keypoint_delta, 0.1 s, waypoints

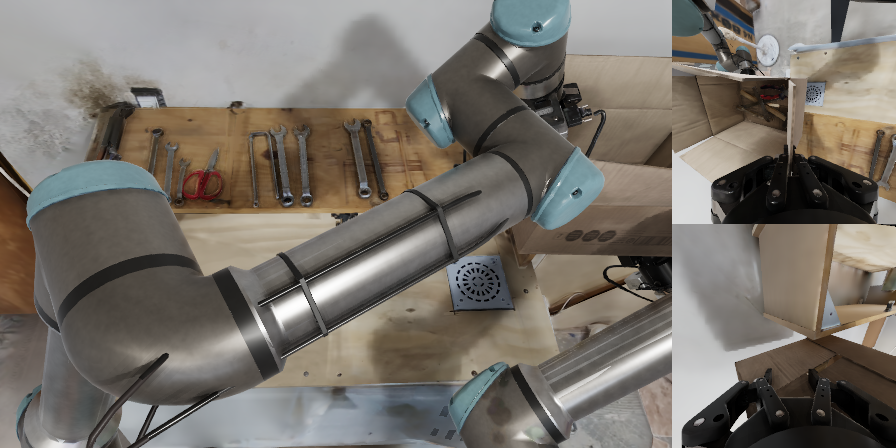R 606 761 552, -51 -37 78, -84 0 -55, 62. L 331 531 550, 41 85 34, -90 43 -1, 4. Camera 1068, 2 83 55, 100 -3 0

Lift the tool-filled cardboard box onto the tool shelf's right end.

R487503597490500494504500499 L472508595523489503513490503
